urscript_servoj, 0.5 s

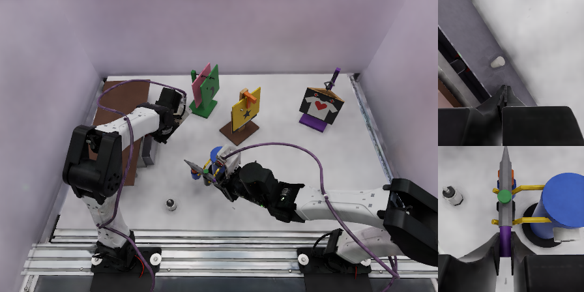R joints 62 78 34 21 7 3, 201 32 113, 53 75 -40, 81 -58 0, 13. L joints -18 108 75 -34 -22 24, 406 255 59, 46 24 -85, -48 -74 -47, 0. Camera -133 7 827, 54 2 -84, 1 -100 -3
servoj([1.0754, 1.3621, 0.5870, 0.3627, 0.1170, 0.0558]) # right
rq_move(217) # right
servoj([-0.3101, 1.8863, 1.3122, -0.5849, -0.3764, 0.4102]) # left
rq_move(255) # left

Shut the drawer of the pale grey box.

servoj([1.0719, 1.3595, 0.5792, 0.3737, 0.1147, 0.0506]) # right
rq_move(255) # right
servoj([-0.2464, 1.8452, 1.2297, -0.5533, -0.3845, 0.4557]) # left
rq_move(254) # left
